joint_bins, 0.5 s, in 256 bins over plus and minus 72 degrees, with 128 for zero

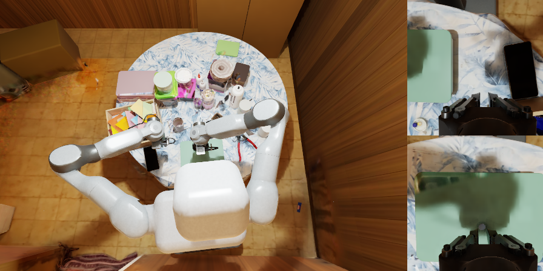R joints 40 70 -100 108 -2 3 -54, 348 -31 91, 0 -1 -100, 0 100 -1, 17. L joints -37 -41 88 -113 17 -25 65, 381 181 154, -1 0 -100, 0 100 0, 16. Camera 19 -28 1360, 32 -2 -95, -10 -99 -1

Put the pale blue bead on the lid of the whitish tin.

124 130 126 126 126 127 130 51 128 128 128 128 128 128 128 50
